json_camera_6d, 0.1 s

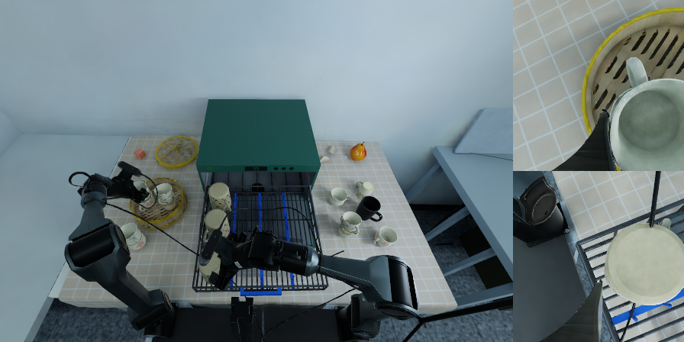R -100 252 645, -51 40 76, 35 -71 61, 84. L -457 75 897, 7 14 99, 90 42 -12, 69. Camera 897, 2 -62 -78
{"right": {"position": [-0.100, 0.252, 0.645], "rotation": [-0.783, -0.580, -0.224, 0.351, -0.709, 0.611], "gripper": 0.084}, "left": {"position": [-0.457, 0.075, 0.897], "rotation": [0.427, -0.899, 0.095, 0.902, 0.416, -0.118], "gripper": 0.069}}

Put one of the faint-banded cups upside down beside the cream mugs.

{"right": {"position": [-0.069, 0.214, 0.626], "rotation": [-0.646, -0.763, -0.031, 0.536, -0.482, 0.693], "gripper": 0.084}, "left": {"position": [-0.434, 0.046, 0.850], "rotation": [0.387, -0.920, 0.063, 0.916, 0.376, -0.142], "gripper": 0.057}}
